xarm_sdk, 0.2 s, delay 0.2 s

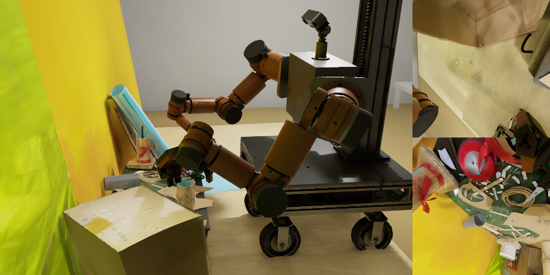R 413 -244 52, 64 37 -68, 34 -92 -18, 97, tips -94 -63 158, -137 -164 150, -114 -185 147, -38 -90 42, -19 -109 35. L 447 224 184, -51 31 -80, 76 -27 -59, 151, tips -95 46 167, -181 205 114, -158 229 110, -37 91 42, -19 109 34. Camera 561 1713 911, -10 -93 -34, -99 10 0
right.set_servo_cartesian([412.8, -243.9, 51.7, -165.0, -45.6, 9.3])
right.set_gripper_position(552)
right.move_thumb(-94.2, -62.7, 157.9)
right.move_index(-137.3, -164.1, 150.1)
right.move_middle(-113.7, -185.5, 147.4)
right.move_ring(-37.5, -90.4, 41.6)
right.move_little(-18.6, -108.8, 35.4)
left.set_servo_cartesian([446.5, 224.5, 183.6, -144.0, -5.7, 66.2])
left.set_gripper_position(849)
left.move_thumb(-94.9, 46.4, 166.8)
left.move_index(-181.4, 205.2, 114.3)
left.move_middle(-157.7, 228.7, 109.6)
left.move_ring(-37.1, 90.6, 42.1)
left.move_little(-18.9, 109.4, 33.7)

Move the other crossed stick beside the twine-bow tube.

right.set_servo_cartesian([412.7, -244.2, 47.0, -164.9, -45.6, 9.2])
right.set_gripper_position(546)
right.move_index(-137.2, -164.0, 150.1)
right.move_middle(-114.0, -185.8, 147.2)
right.move_ring(-37.3, -90.2, 42.0)
right.move_little(-18.8, -109.0, 35.3)
left.set_servo_cartesian([446.6, 224.6, 183.7, -144.0, -5.7, 66.2])
left.set_gripper_position(844)
left.move_thumb(-94.4, 46.6, 166.6)
left.move_index(-181.2, 205.0, 114.5)
left.move_middle(-157.9, 228.6, 108.8)
left.move_ring(-37.1, 90.6, 42.0)
left.move_little(-18.9, 109.5, 34.1)
